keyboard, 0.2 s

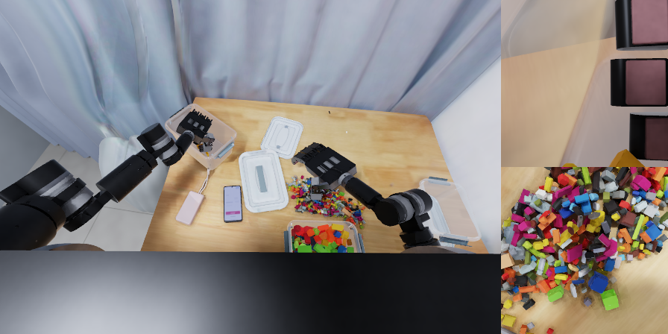R 250 763 361, -69 73 -2, 40 40 83, 117, tips -36 84 168, 67 209 226, 64 237 201, 60 255 169. L -250 843 619, 54 83 13, 58 -25 -77, 20, tips -20 -100 155, -31 -127 146, -40 -135 113, -40 -153 87. Base. Camera 914, 0 86 50, 100 0 0

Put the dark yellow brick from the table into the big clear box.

R> thumb 0 -1 1 L> d1 f14 s1 x1
